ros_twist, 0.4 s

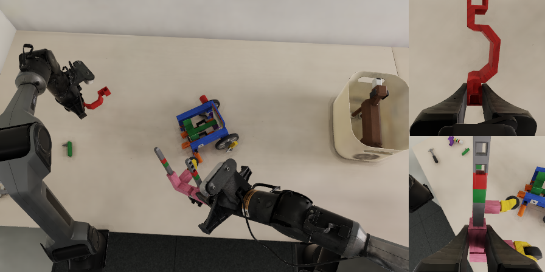R 122 5 230, 27 66 -70, 82 -54 -19, 17. L 381 395 94, 1 -1 -100, -74 -67 0, 16. Camera -3 0 878, 37 2 -93, 6 -100 0

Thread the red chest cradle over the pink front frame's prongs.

right_twist: {linear: {x: 0.022, y: -0.076, z: -0.044}, angular: {x: -0.74, y: -0.64, z: 0.63}}
right_gripper: {position: 0.000}
left_twist: {linear: {x: 0.000, y: 0.000, z: 0.000}, angular: {x: 0.00, y: 0.00, z: 0.00}}
left_gripper: {position: 0.000}
